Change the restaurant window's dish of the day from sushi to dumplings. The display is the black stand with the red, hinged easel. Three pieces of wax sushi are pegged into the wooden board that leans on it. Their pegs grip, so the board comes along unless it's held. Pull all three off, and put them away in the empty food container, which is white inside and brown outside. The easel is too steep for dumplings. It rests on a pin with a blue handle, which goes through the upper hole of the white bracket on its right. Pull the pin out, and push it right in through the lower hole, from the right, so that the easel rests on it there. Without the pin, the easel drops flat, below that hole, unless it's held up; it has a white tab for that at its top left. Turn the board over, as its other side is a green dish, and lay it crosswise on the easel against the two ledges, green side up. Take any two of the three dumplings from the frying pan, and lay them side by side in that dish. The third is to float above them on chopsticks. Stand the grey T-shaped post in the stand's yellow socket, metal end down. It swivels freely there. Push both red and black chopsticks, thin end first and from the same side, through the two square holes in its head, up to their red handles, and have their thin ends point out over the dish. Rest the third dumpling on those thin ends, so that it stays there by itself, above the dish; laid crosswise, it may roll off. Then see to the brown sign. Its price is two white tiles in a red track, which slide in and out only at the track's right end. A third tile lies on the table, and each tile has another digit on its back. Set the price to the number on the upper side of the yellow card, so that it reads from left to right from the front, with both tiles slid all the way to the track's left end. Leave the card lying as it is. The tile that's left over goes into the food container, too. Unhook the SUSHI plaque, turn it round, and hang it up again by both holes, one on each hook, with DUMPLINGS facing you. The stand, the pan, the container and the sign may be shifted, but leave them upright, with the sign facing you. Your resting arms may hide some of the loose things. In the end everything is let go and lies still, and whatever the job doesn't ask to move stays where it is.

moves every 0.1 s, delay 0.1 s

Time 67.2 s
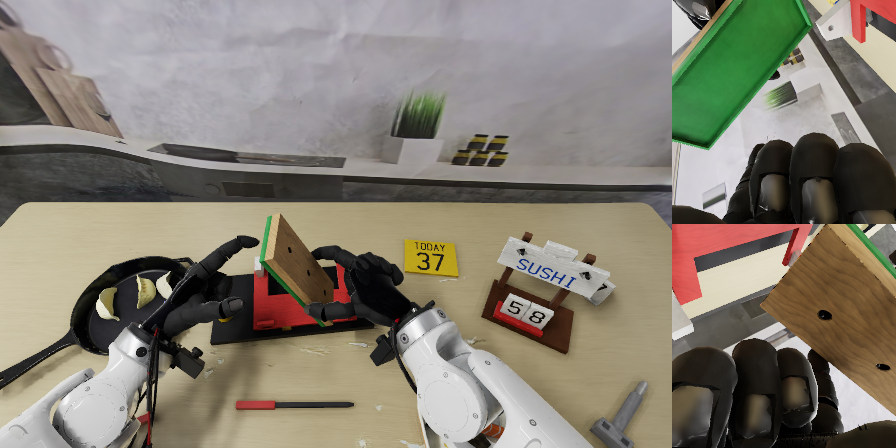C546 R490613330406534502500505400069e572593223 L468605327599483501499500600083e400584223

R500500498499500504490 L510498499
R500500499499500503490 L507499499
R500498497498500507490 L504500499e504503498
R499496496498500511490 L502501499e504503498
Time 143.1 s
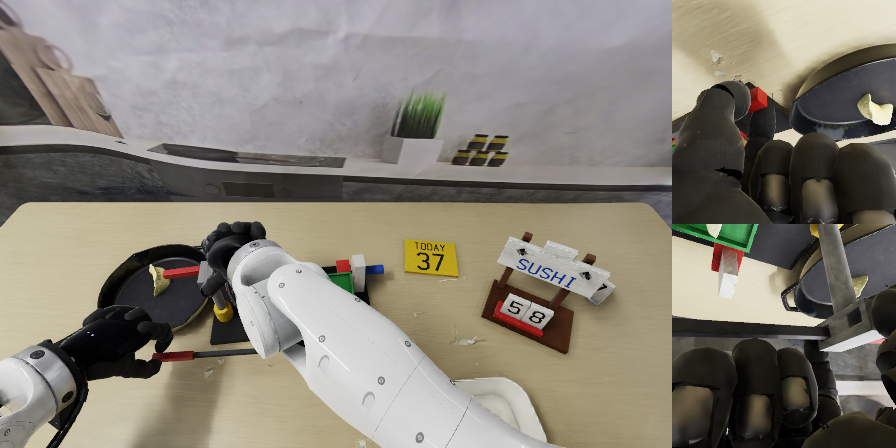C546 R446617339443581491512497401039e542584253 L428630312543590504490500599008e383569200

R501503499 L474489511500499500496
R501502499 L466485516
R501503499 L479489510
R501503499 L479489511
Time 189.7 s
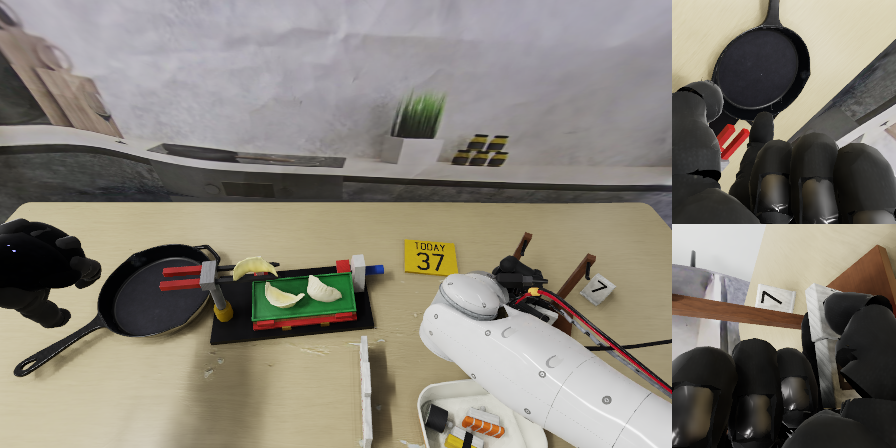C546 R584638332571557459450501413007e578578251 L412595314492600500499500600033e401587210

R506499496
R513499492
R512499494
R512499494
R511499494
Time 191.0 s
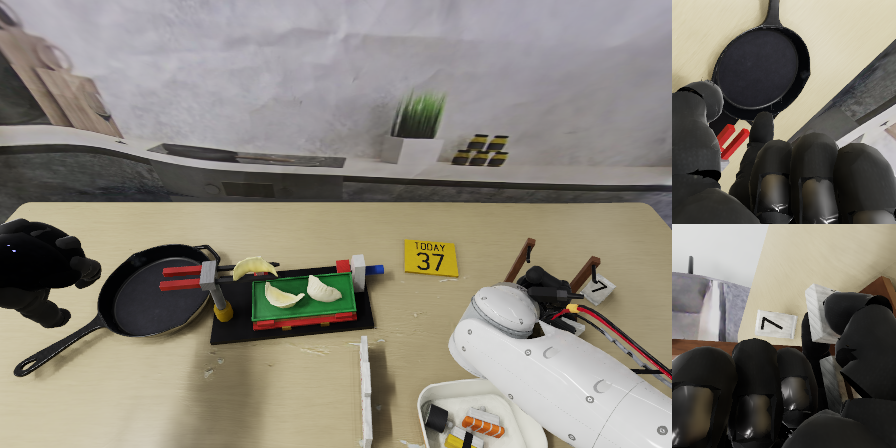C546 R594638327571557460450500413007e585578245 L412595314492600500499500600033e401587210

R503500499
hold
hold
hold
R502485493500497500497
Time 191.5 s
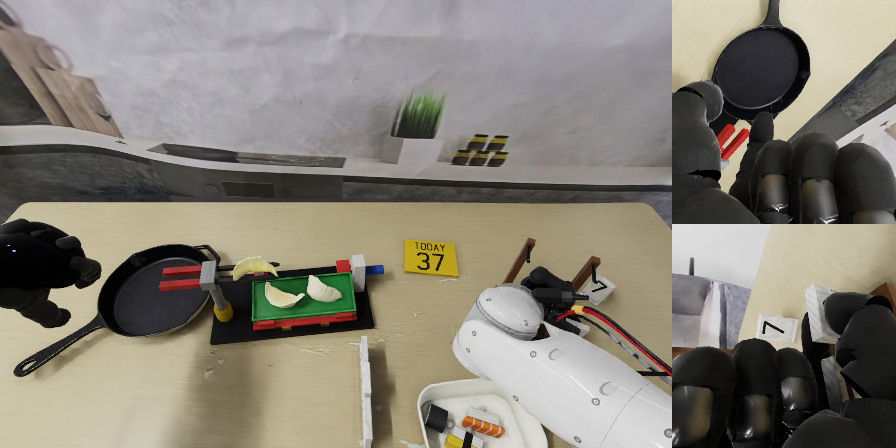C546 R594638327571557460450501413007e588577243 L412595314492600500499500600033e401587210

R502470487500495500497
R491471482500491499497
R478480480500487500497
R474486478499486500497
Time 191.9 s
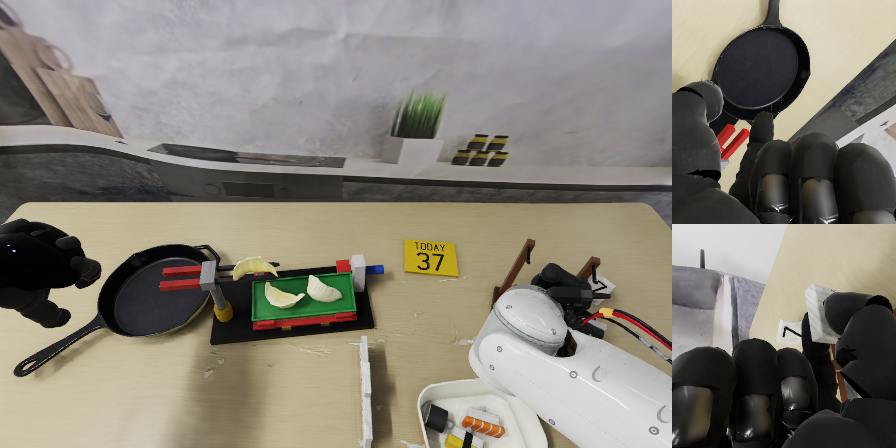C546 R590627319577557470463501407006e596574237 L412595314492600500499500600033e401587210

R473486480499485500497
R470487482499484500497
R478491487499488500497e507499485
R477494491499487500497e505500486
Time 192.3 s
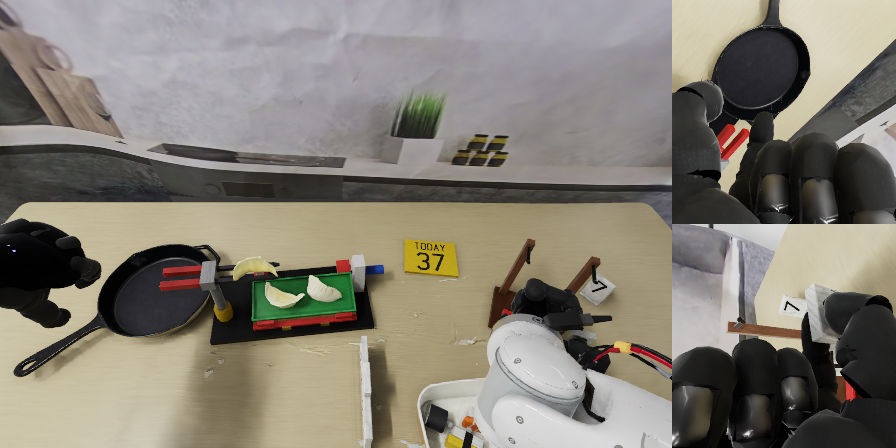C546 R581622313581557484480500402006e601571232 L412595314492600500499500600033e401587210

R473494492499483500497
R470496494499481500497
R470499496499481499497
R470500500499481499497
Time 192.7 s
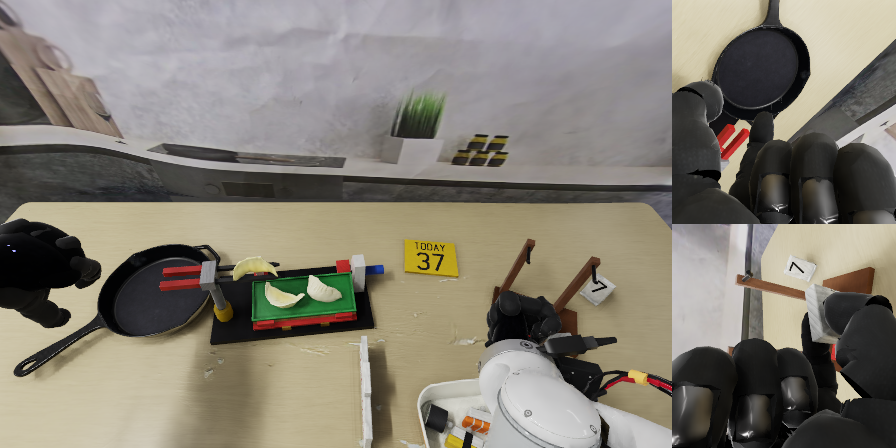C546 R570620312583556504506499400006e604569229 L412595314492600500499500600033e401587210

R471502501498481500497
R472502504499481500497
R473503507500481499497
R473506511499481499497
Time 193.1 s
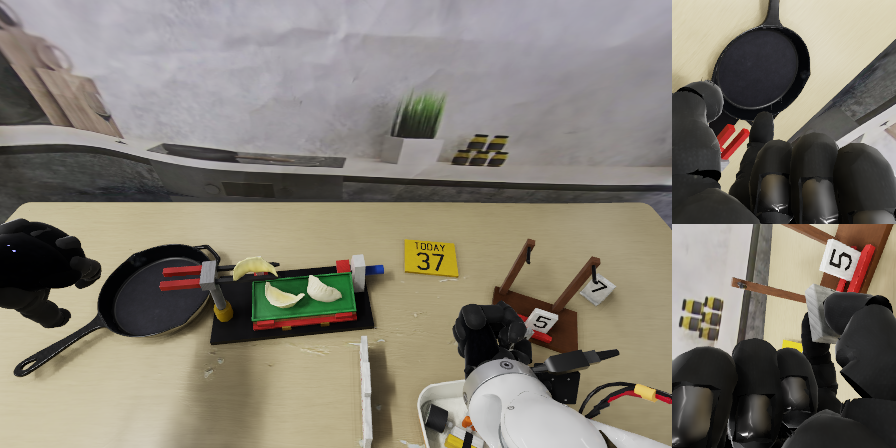C546 R557621313578557527534498406006e606567229 L412595314492600500499500600033e401587210

R475509515499481499497
R480512520500483499497
R483516523499485499497
R488513519499490499497
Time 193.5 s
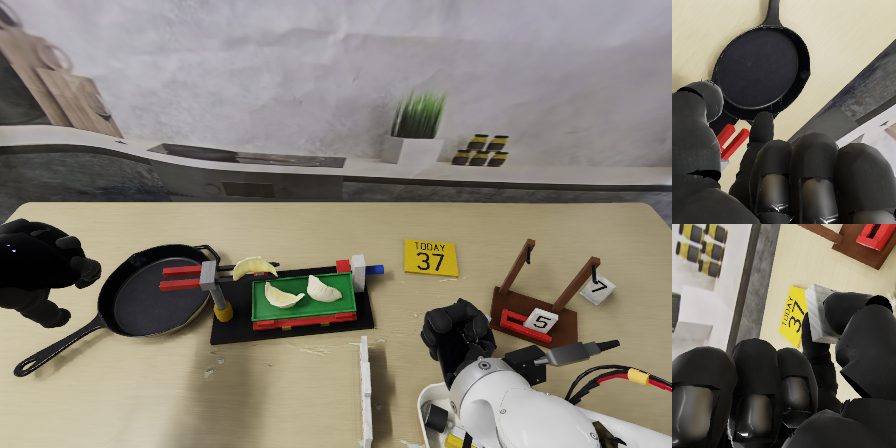C546 R547626321568557545557497418006e606567231 L412595314492600500499500600033e401587210

R490514521500491498497
R488517522500489499497
R491516521500491499497
R494512517500493499497
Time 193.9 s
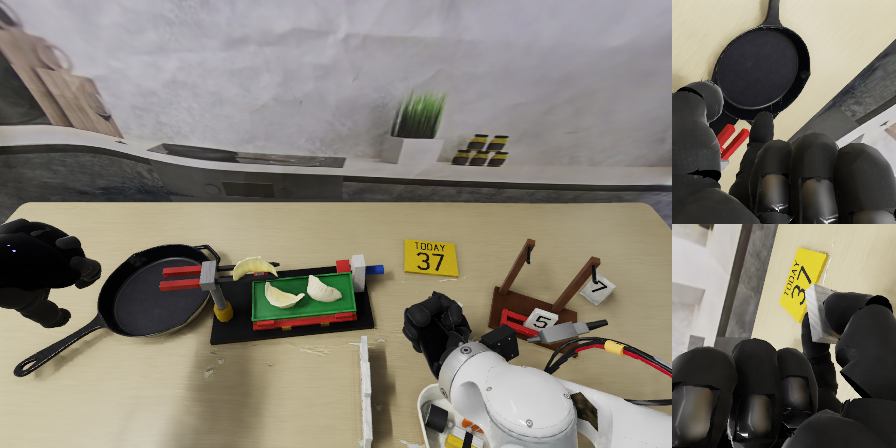C546 R541632330561557555569496428006e602568235 L412595314492600500499500600033e401587210

R496513510500496499497
R499513506
R499513503499499499497
R500508502
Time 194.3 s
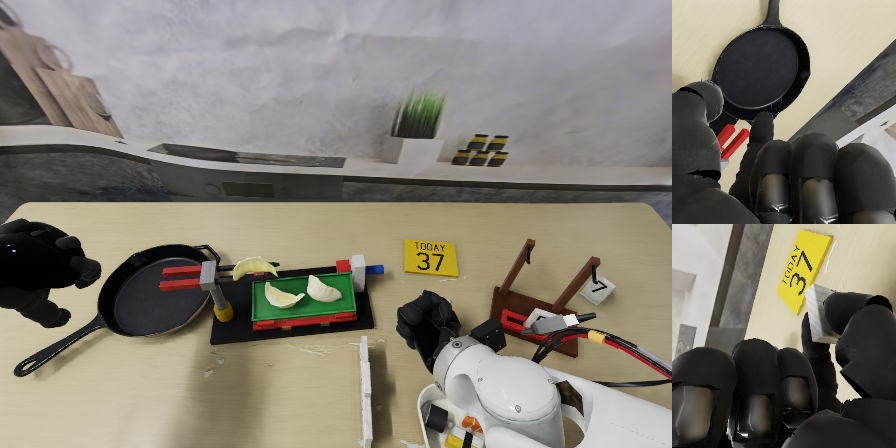C546 R540637332560557557571495430006e601570237 L412595314492600500499500600033e401587210

R501506501
R500507501
R500508500
R500509499
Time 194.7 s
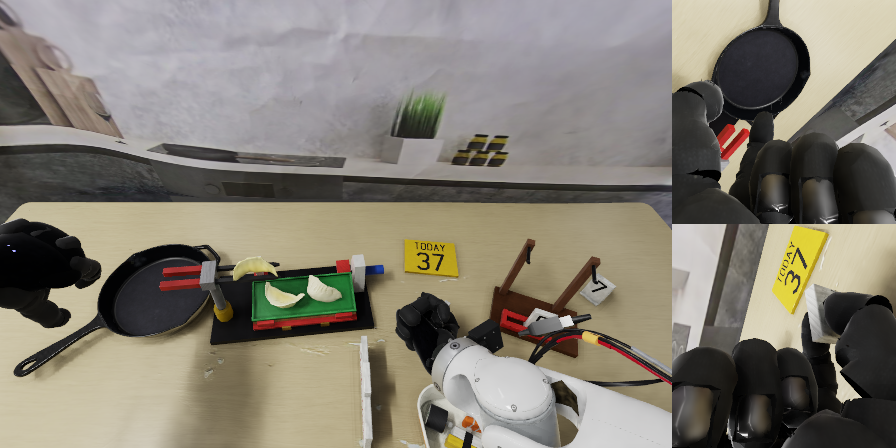C546 R540639332560557557571495430006e600571238 L412595314492600500499500600033e401587210

R500510499
R500507499
R500504499500499500523
R500502500500499500523
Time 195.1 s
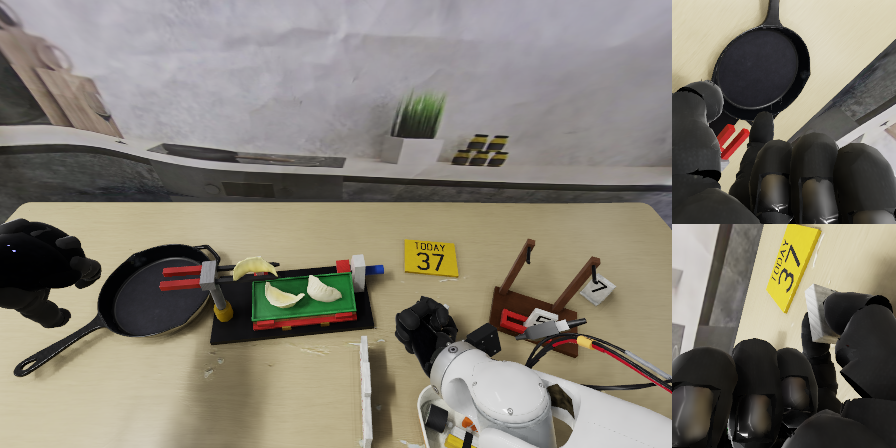C546 R540641332559557557572496430016e599571238 L412595314492600500499500600033e401587210

R501502499500500499513
R501502499
hold
hold
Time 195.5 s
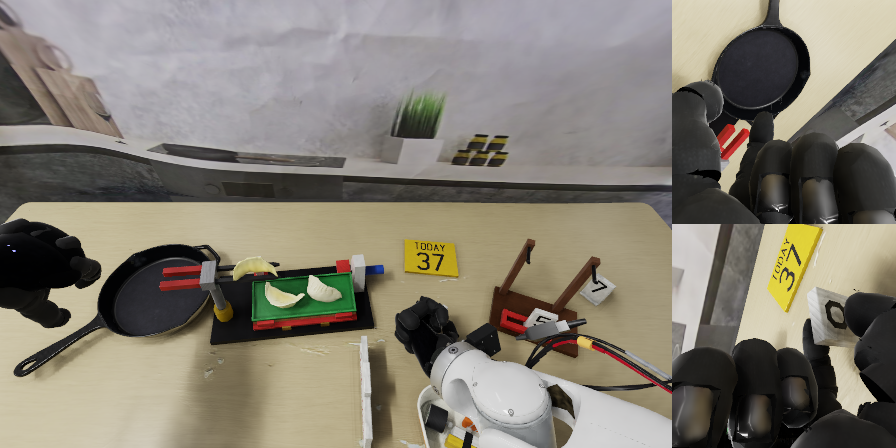C546 R540641332559557557572496430023e599571238 L412595314492600500499500600033e401587210

hold
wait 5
R500484500500502501500
R500468499499503503500
R499467500499508507500
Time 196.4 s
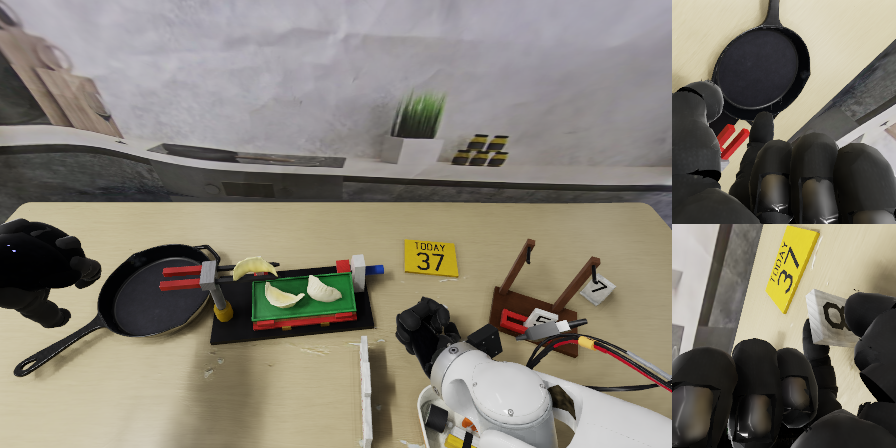C546 R541637331560558555570495429023e600571237 L412595314492600500499500600033e401587210

R499476500499513510500
R497487497497515511506
R498491497497515511506
R498492498498514511505
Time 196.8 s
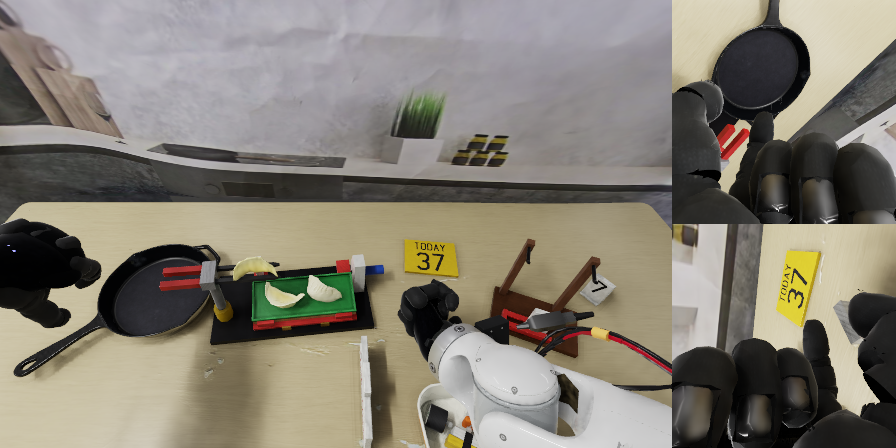C546 R541630330561569539553500415028e599571236 L412595314492600500499500600033e401587210

R499493498499515511500
R499494499500515511500
R499495500501515512500
R499496502502515512506
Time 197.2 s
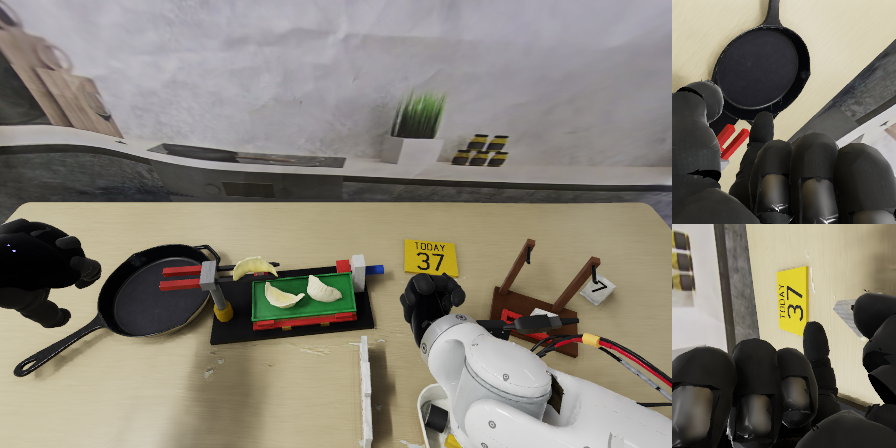C546 R541629329557578525533507406030e596575235 L412595314492600500499500600033e401587210

R499497503502515511506
R501499503503515510505
R502499504505515510500
R502499504505515510500
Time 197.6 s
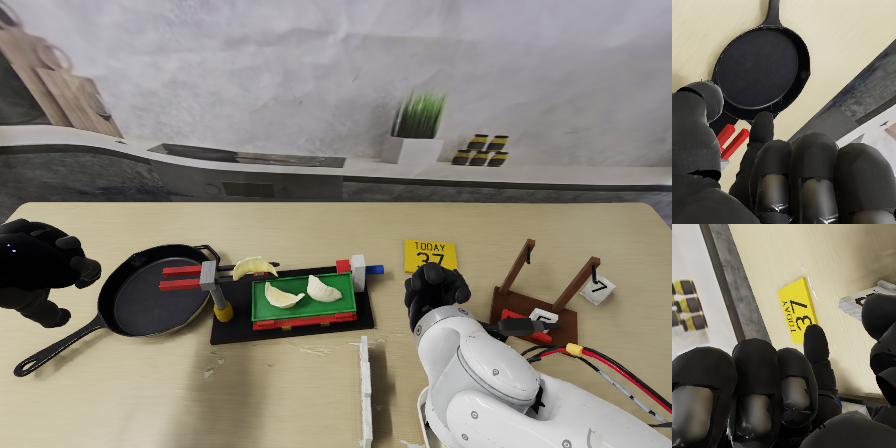C546 R541628330549586518510515402036e591580235 L412595314492600500499500600033e401587210

R502500505504516510500
R501499505503516510506
R501499504503516510506
R501498504502516509505
